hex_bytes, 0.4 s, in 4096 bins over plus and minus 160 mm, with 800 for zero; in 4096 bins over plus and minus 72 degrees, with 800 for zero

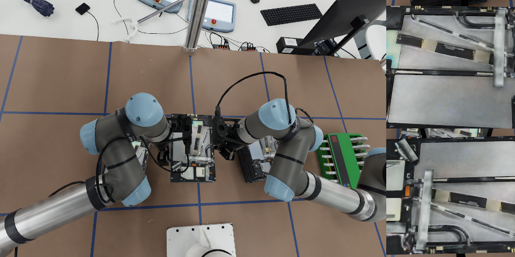R 217 767 244, -24 97 0, -2 0 100, 0. L 44 782 239, 25 97 0, 3 0 -100, 88. Camera 980, 16 92 37, 99 -17 0

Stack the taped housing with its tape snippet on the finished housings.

9017CA8837FC7FE810FF06E08197EE7F37FD821000
